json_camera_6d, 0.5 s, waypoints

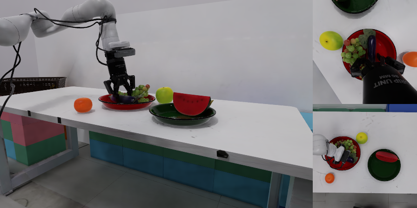R -139 -20 879, 19 97 17, -76 26 -59, 52. Camera 203, 0 -98 -22
{"arm": {"position": [-0.139, -0.020, 0.879], "rotation": [0.618, 0.016, -0.786, -0.762, 0.257, -0.594], "gripper": 0.052}}

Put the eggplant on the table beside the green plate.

{"arm": {"position": [-0.140, -0.015, 0.881], "rotation": [0.620, 0.016, -0.785, -0.761, 0.256, -0.596], "gripper": 0.048}}
